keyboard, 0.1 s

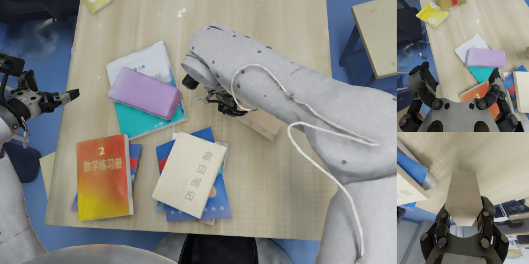R -62 767 274, 11 99 -5, 59 -3 81, 60. L -496 638 315, 30 59 75, 94 -2 -35, 121. Camera 869, -21 94 25, 98 22 0

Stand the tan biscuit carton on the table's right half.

R> d11 r13 w6 i4 e2 j3 x41 L> d6 f3 k1 e3 j1
